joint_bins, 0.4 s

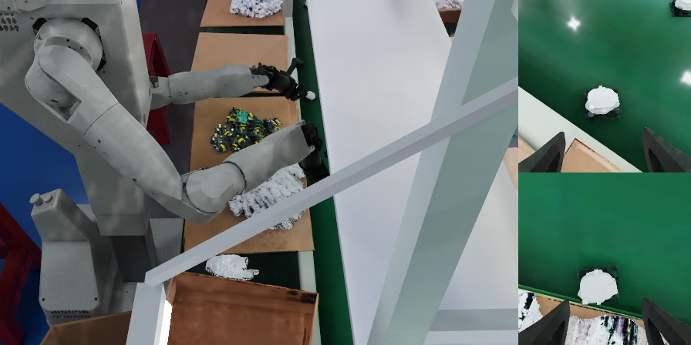R joints -52 -28 77 77 -110 -48 -53, 642 -43 50, 24 5 -97, 28 -96 2, 58. L joints 1 4 10 -91 21 37 -29, 610 417 54, 66 43 -62, 55 -84 1, 63. Camera 454 -1288 1386, 0 69 -72, 100 0 0

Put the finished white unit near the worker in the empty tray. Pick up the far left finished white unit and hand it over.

128 128 128 128 128 128 129 169 128 128 128 128 128 128 129 180
